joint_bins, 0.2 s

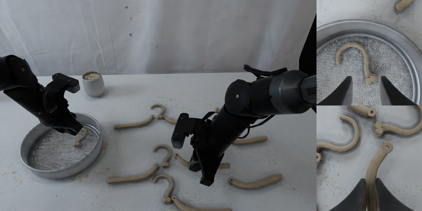R joints 24 105 -58 23 39 -71, 302 -106 50, 8 29 -95, 97 -23 1, 12. L joints -9 107 -69 -17 38 39, 410 214 74, 29 -19 -94, -55 -84 0, 29. Camera 2 -16 485, 77 -1 -64, -2 -100 -1

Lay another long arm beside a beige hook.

126 134 123 131 132 122 0 128 134 127 124 125 132 73
